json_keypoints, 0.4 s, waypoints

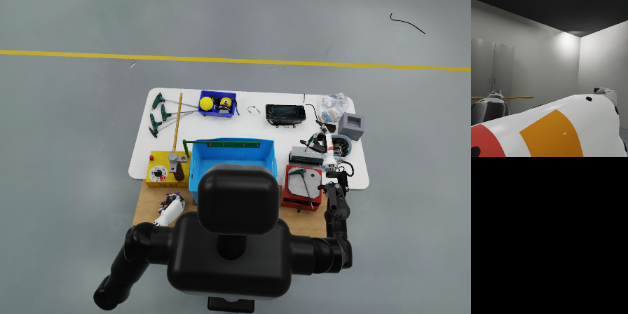R 515 -278 342, 45 77 45, 85 -53 7, 96, tips -41 96 189, -33 208 193, -47 126 145, -65 132 133, -87 137 128. L 292 285 57, 72 26 -65, 40 -92 7, 74, tips 34 86 194, 36 190 206, 41 119 149, 61 124 139, 84 127 136. Camera -169 -10 1284, 50 2 -87, 6 -100 2
{"right": {"points": [461.2, -371.2, 288.1, 465.6, -247.8, 338.2, 563.7, -309.1, 346.4], "thumb": [-40.6, 96.3, 188.5], "index": [-33.1, 207.7, 193.4], "middle": [-46.5, 125.7, 145.0], "ring": [-65.0, 131.7, 132.8], "little": [-87.4, 136.8, 128.4]}, "left": {"points": [205.7, 254.4, 134.9, 310.5, 242.2, 60.7, 273.2, 328.5, 53.8], "thumb": [33.8, 86.4, 194.4], "index": [36.0, 190.0, 205.6], "middle": [41.2, 119.2, 149.2], "ring": [61.4, 124.0, 139.4], "little": [84.2, 126.9, 136.5]}}

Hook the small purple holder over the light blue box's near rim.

{"left": {"points": [140.2, 239.3, 176.1, 240.0, 209.5, 106.0, 240.2, 282.9, 113.9], "thumb": [33.8, 86.3, 194.4]}}
